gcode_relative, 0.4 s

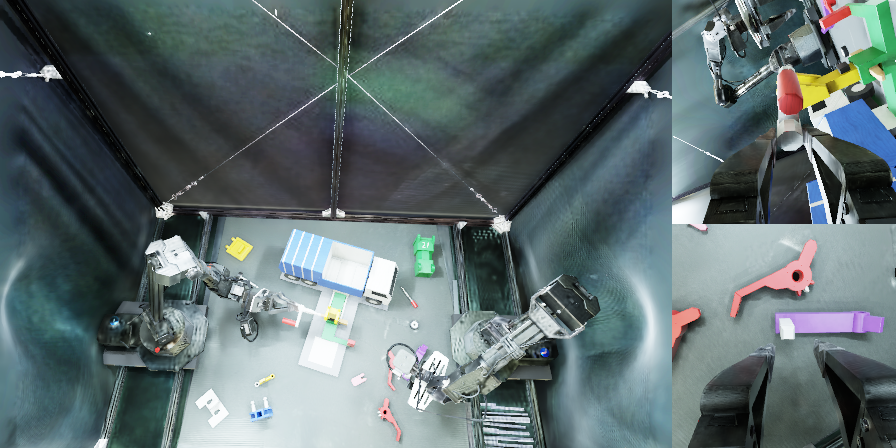R -97 -242 80, 23 19 -95, 85 -52 10, 29. L 69 97 135, -27 -96 1, 41 -13 -90, 20. Camera -218 11 1257, 44 -2 -90, 3 -100 3

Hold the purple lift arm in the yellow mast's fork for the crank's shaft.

T1 G91 G1 X-1.5 Y-1.1 Z-6.4 A-0.1 B1.7 C-1.3 S29.0
T2 G91 G1 X0.0 Y0.0 Z0.0 A0.0 B0.0 C0.0 S0.0
